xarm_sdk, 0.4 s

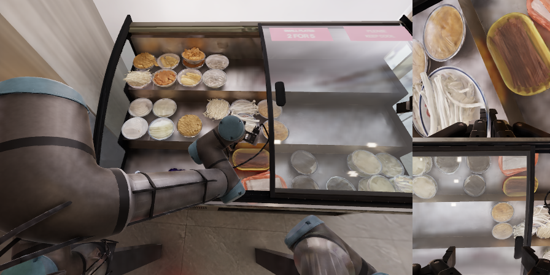R 373 -467 492, 47 2 -89, 0 100 2, 88. L 526 -137 102, 43 -21 -88, -80 37 -48, 7. Camera 115 -20 798, 49 4 -87, 4 -100 -2
right.set_servo_cartesian([373.5, -467.1, 492.2, 178.8, 27.7, 179.3])
right.set_gripper_position(850)
left.set_servo_cartesian([526.4, -137.4, 102.0, -151.5, -0.3, -115.3])
left.set_gripper_position(63)

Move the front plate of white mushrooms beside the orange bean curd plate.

left.set_servo_cartesian([525.2, -161.2, 80.0, -152.1, 0.0, -115.7])
left.set_gripper_position(3)
